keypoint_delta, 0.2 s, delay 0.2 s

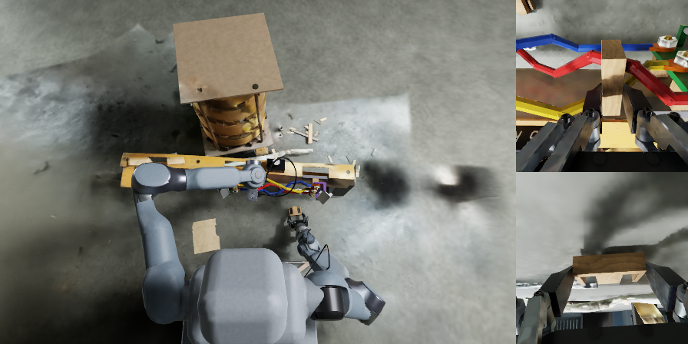R 231 1525 331, -8 71 70, -99 0 -11, 72. L -7 1218 413, 1 97 24, -100 0 4, 20. Camera 1546, 1 93 36, 100 -1 0

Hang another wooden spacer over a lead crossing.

R501487499487501499514500502 L501501500513499499486499500
